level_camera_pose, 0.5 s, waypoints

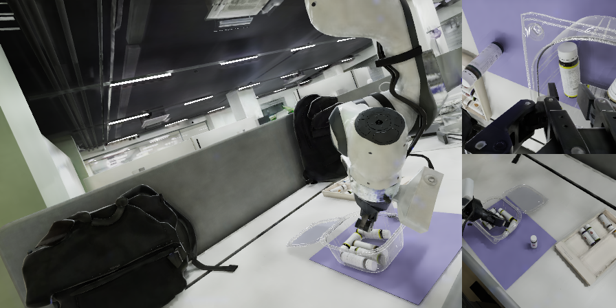R 259 329 579, 8 78 62, -80 42 -42, 28. Camera 388, -2 6 100, 93 37 0
R565582395508578562420542458028

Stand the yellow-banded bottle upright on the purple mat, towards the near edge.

R566589396509578562419542459028
